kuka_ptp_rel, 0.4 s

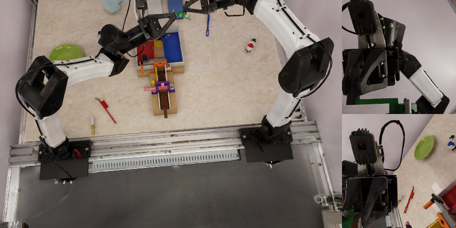R joints 20 106 100 -34 -66 19, 377 -102 311, -1 97 -26, 56 -21 -80, 12. L joints -45 114 71 67 29 -72, 330 -48 328, 22 -91 36, -56 19 81, 21. Camera -143 -11 912, 28 -2 -96, -8 -100 0

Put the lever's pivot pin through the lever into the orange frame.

R: PTP_REL {A1 0.08, A2 -0.08, A3 -0.12, A4 0.29, A5 -0.06, A6 0.25}
R: GRIP(0.1)
L: PTP_REL {A1 2.82, A2 -4.54, A3 -4.08, A4 -15.45, A5 -0.91, A6 3.86}
L: GRIP(21.0)
